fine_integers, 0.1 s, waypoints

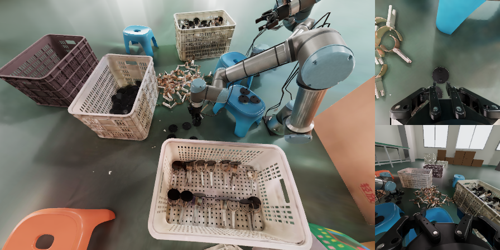R 150 -224 423, 85 -11 -52, -9 -99 6, 87. L 587 236 59, 0 0 -100, -59 81 0, 32. Camera 679 757 837, -4 -52 -85, -100 7 0
14989,-22421,42253,26530,-769,14884,8731,58696,23622,5934,9795,-29844,-3,3171

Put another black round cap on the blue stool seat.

14990,-22421,42257,26530,-769,14885,8734,58721,23780,5567,9956,-29767,-40,3149
